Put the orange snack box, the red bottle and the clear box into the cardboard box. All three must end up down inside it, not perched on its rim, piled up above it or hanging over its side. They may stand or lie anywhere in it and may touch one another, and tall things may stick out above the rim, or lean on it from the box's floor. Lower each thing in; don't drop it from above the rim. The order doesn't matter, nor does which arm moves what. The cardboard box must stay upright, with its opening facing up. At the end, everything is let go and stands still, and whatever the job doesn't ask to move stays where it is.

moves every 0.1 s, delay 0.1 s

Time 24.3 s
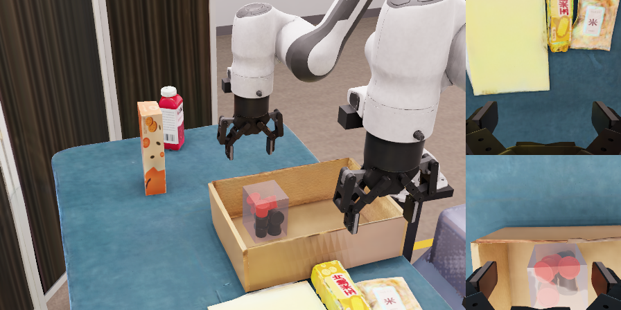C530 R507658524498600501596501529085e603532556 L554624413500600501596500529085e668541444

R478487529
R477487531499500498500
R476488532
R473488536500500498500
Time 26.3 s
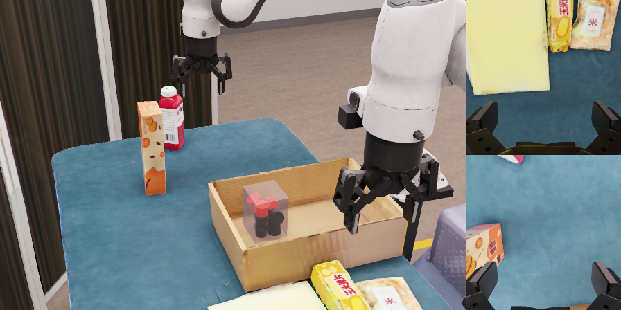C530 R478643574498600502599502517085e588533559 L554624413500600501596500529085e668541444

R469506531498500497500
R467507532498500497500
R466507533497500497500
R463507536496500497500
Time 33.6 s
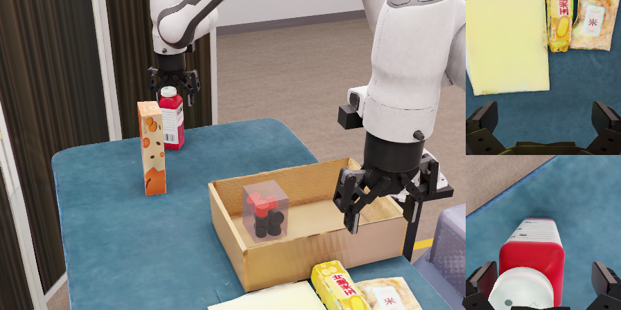C530 R457668608501600500598499479084e551548563 L554624413500600501596500529085e668541444

R492509503500499501460
R495507503500500500460
R498506503500500499460
R498506503500500499460
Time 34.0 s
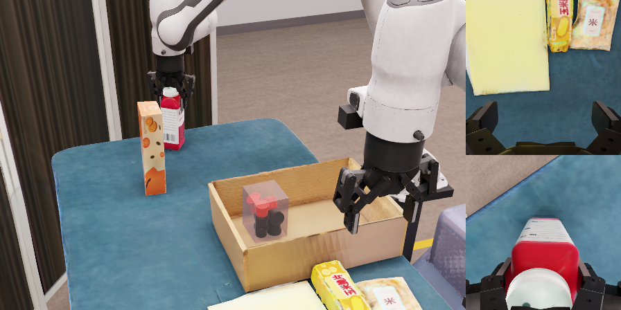C530 R455669608499600500598501479051e550549563 L554624413500600501596500529085e668541444

R498506503500500499460
R498506503500500499460
R498506503
R498506503
R498506503
R498506503
R498506503
R498506503
R498506503
R498506503
R498506503
R498506503
R498506503
R498506503
R498499503
R498493503
R498483503
R498473503
R498460503
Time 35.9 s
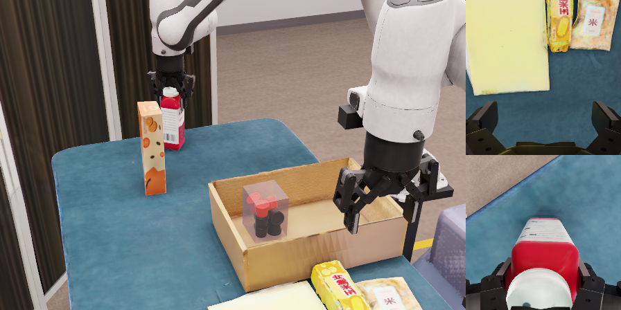C530 R455668608500600500598500479051e550549563 L554624413500600501596500529085e668541444

R498447503
R500451503
R503458504
R506468504
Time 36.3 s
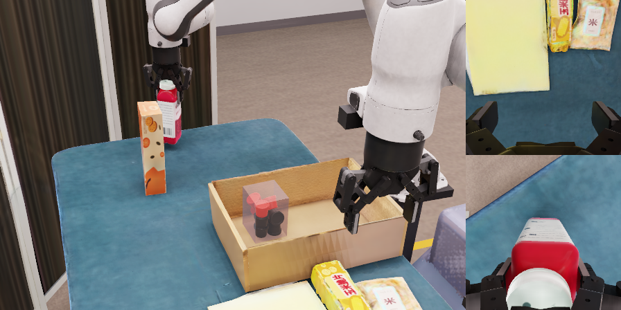C530 R453662608499600498598500479051e551548563 L554624413500600501596500529085e668541444

R507476505
R507480505502500498490
R506482504
R504485502
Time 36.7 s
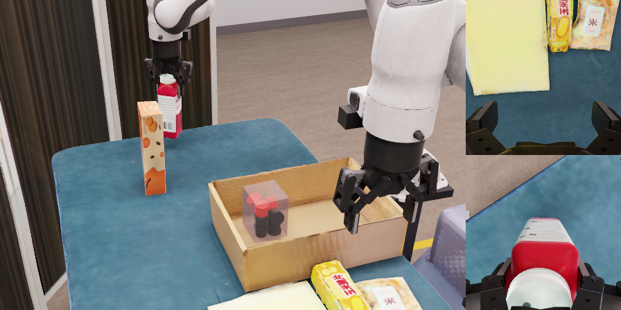C530 R454658609500600499598500480051e553547563 L554624413500600501596500529085e668541444

R502490500
R500496499
R500502499
R499505499
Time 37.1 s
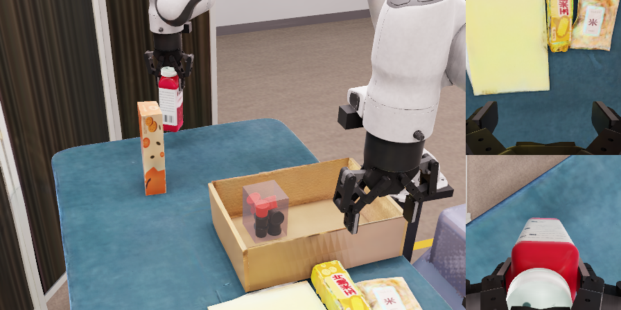C530 R455654609500600500598500479051e555545563 L554624413500600501596500529085e668541444

R499505499
R499505499
R505499487
R512493475500498500490
R512491475
R517484467
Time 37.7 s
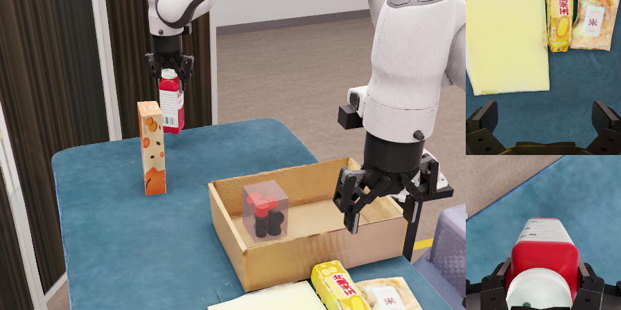C530 R456655605502600500598498480051e557544562 L554624413500600501596500529085e668541444

R521479464500497502490
R525476460500497502490
R522479468499497502490
R523479465498497502490
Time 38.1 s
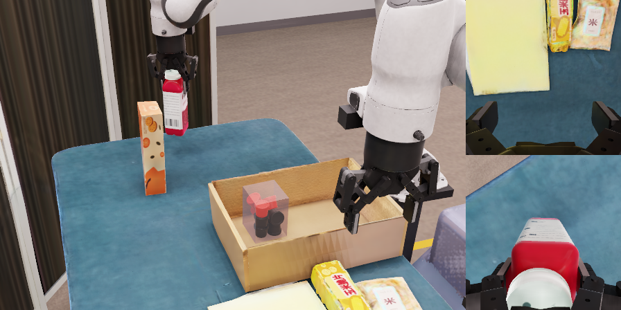C530 R460651597502600501598498482051e562541560 L554624413500600501596500529085e668541444

R524480464499496502490
R526479461499496501490
R521483467499497501490
R522481465499496501490
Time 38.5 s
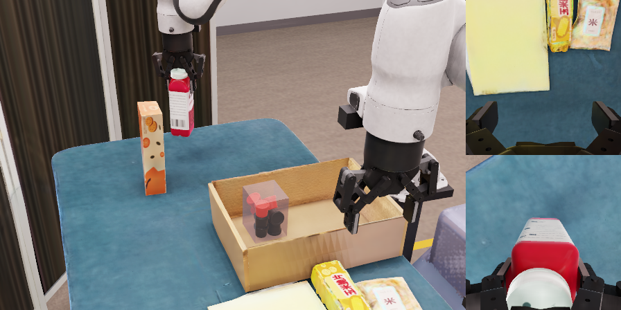C530 R465646588502600501599498485051e571537559 L554624413500600501596500529085e668541444

R523481464499496502490
R525479460499495502490
R521482467499496502490
R523481465499496501490
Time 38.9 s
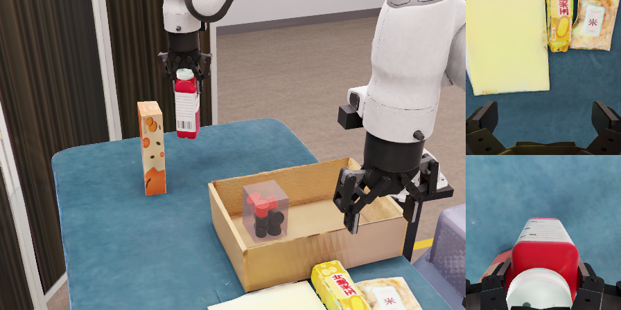C530 R471642576502600501599498490051e579535559 L554624413500600501596500529085e668541444

R523481464499496501490
R525480461499495501490
R520483468499496502490
R521483467499495502490
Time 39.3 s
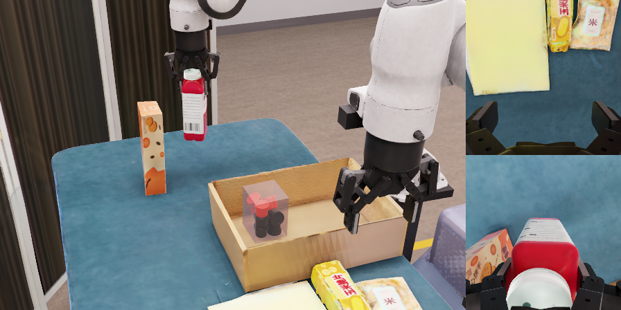C530 R476638566502600500600498494051e587533558 L554624413500600501596500529085e668541444

R523482465500495502490
R525481461500494501490
R521484468500495502490
R521483466499495502490
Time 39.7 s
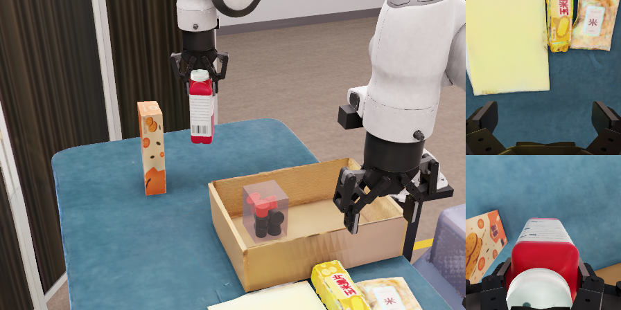C530 R481635556502600501600498499051e593533558 L554624413500600501596500529085e668541444

R522483466499495502490
R525482462499495501490
R520485469499496502490
R521485466499495502490
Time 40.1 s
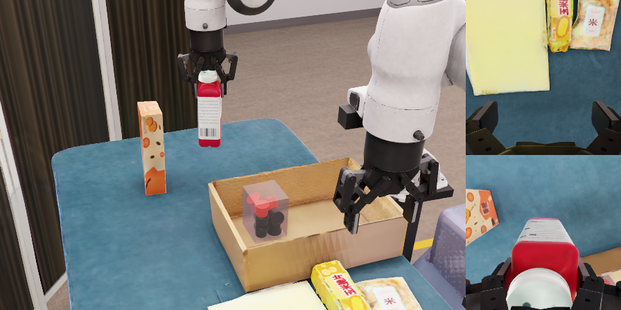C530 R487632546502600501600498503051e599532559 L554624413500600501596500529085e668541444

R522485464499495502490
R525484460499494501490
R520486467499495501490
R521486464498495502490
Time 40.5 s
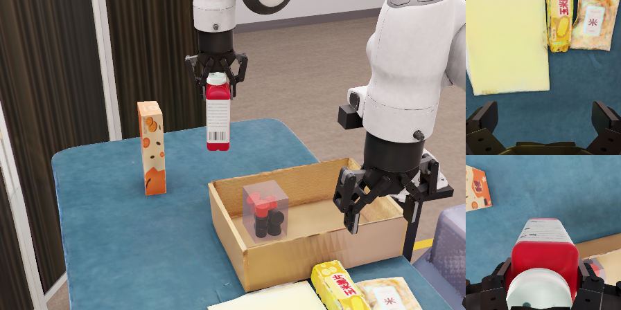C530 R491629538502600502600498508051e604533559 L554624413500600501596500529085e668541444

R522487463498495502490
R525487458497495501490
R521488465497496501490
R522489462496496501490
